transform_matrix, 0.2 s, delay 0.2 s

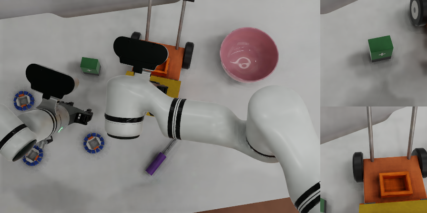R 424 -9 134, 40 -15 -91, -36 -93 0, 26. L 406 170 80, 34 -17 -93, -50 -87 -2, 41. Camera 152 9 975, 25 -4 -97, -15 -99 0
right matrix: 0.846 -0.356 0.396 0.424 -0.323 -0.935 -0.149 -0.009 0.423 -0.002 -0.906 0.134; gripper: 0.026
left matrix: 0.799 -0.497 0.338 0.406 -0.467 -0.867 -0.173 0.170 0.379 -0.020 -0.925 0.080; gripper: 0.041

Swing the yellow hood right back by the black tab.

right matrix: 0.851 -0.360 0.381 0.438 -0.328 -0.933 -0.149 -0.015 0.409 0.001 -0.912 0.141; gripper: 0.021
left matrix: 0.786 -0.550 0.283 0.359 -0.526 -0.835 -0.162 0.183 0.325 -0.021 -0.945 0.080; gripper: 0.034
